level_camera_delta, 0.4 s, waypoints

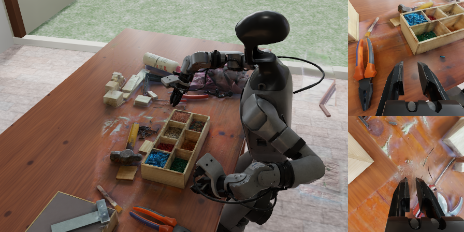R -5 809 1183, -40 89 -24, -50 1 87, 14. L 62 755 693, -62 56 54, 65 -2 76, 25. Camera 837, 0 59 80, 100 0 0

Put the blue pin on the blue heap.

R500500500500500500499 L528536602502517503499
